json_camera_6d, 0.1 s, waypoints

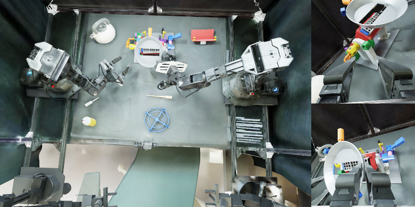R 38 -237 919, -35 -73 59, 89 -5 46, 1. L -144 -217 985, 71 -67 23, 60 74 31, 39. Camera 1016, 0 -18 -98
{"right": {"position": [0.038, -0.237, 0.919], "rotation": [0.300, -0.685, -0.664, 0.888, -0.053, 0.457], "gripper": 0.001}, "left": {"position": [-0.144, -0.217, 0.985], "rotation": [0.378, 0.085, -0.922, 0.600, 0.736, 0.314], "gripper": 0.039}}

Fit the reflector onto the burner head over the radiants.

{"right": {"position": [0.039, -0.240, 0.921], "rotation": [0.301, -0.679, -0.670, 0.885, -0.064, 0.462], "gripper": 0.000}, "left": {"position": [-0.144, -0.217, 0.985], "rotation": [0.385, 0.085, -0.919, 0.592, 0.741, 0.316], "gripper": 0.039}}
